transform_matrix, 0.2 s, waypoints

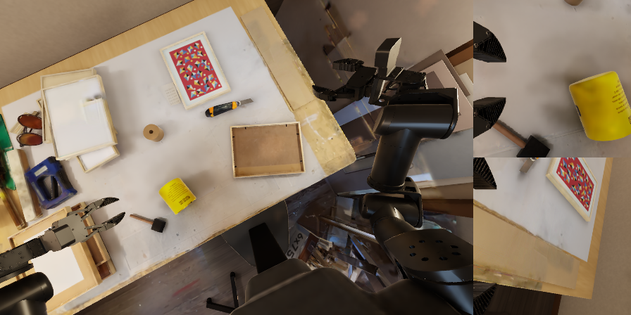R 482 -429 146, 75 32 -57, 40 -92 1, 105. L 362 409 88, 12 -51 -85, -99 3 -16, 45. Camera 286 -19 701, 10 -5 -99, -42 -91 0
right matrix: 0.523 0.401 0.752 0.482 0.236 -0.916 0.325 -0.429 0.819 0.008 -0.573 0.146; gripper: 0.105
left matrix: -0.106 -0.987 0.123 0.362 -0.862 0.030 -0.506 0.409 0.496 -0.160 -0.854 0.088; gripper: 0.045

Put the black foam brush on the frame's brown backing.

left matrix: -0.226 -0.974 0.032 0.347 -0.870 0.186 -0.456 0.407 0.438 -0.131 -0.889 0.080; gripper: 0.044
